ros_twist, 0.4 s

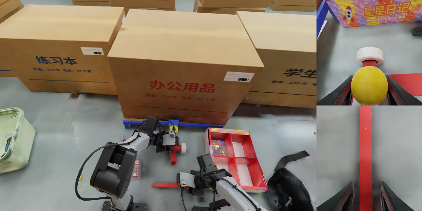R 119 -76 16, 1 51 -86, 100 1 1, 41. L 297 -13 80, 10 -77 -63, -99 -1 -15, 46. Camera -57 55 863, 62 2 -79, 5 -100 1

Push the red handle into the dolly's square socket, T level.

right_twist: {linear: {x: 0.000, y: 0.001, z: 0.000}, angular: {x: 0.01, y: 0.00, z: 0.00}}
right_gripper: {position: 0.000}
left_twist: {linear: {x: -0.001, y: 0.000, z: 0.000}, angular: {x: 0.00, y: 0.01, z: 0.01}}
left_gripper: {position: 0.000}
